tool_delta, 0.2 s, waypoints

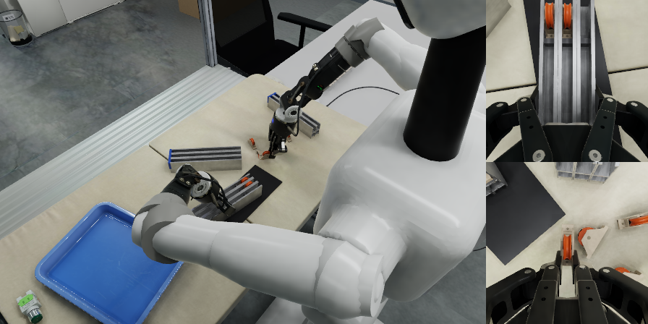R 93 836 778, -20 98 -3, -17 0 98, 14. L -58 840 584, 35 89 28, 64 -1 -77, 64. Camera 881, 0 75 66, 100 0 0

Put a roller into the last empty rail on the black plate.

R505467499504500482486 L500500500500500500459
